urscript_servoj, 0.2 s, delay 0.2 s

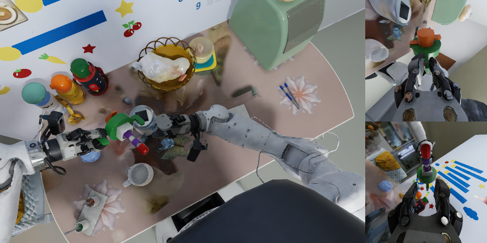R joints -70 -60 52 -79 -112 13 -63, 386 -33 234, 22 85 47, 27 -52 81, 43. L joints 18 -40 -26 -84 -55 29 -67, 436 104 304, -9 -87 -49, 28 -49 82, 8. Camera 213 -20 914, 22 -14 -97, -54 -84 0
servoj([-1.2177, -1.0402, 0.9066, -1.3873, -1.9579, 0.2222, -1.1029]) # right
rq_move(163) # right
servoj([0.3118, -0.6912, -0.4455, -1.4660, -0.9588, 0.5110, -1.1763]) # left
rq_move(237) # left

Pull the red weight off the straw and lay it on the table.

servoj([-1.2104, -1.0081, 0.8815, -1.3987, -2.0043, 0.2188, -1.1310]) # right
servoj([0.4027, -0.7639, -0.4377, -1.3264, -0.9731, 0.3357, -1.2020]) # left
rq_move(255) # left
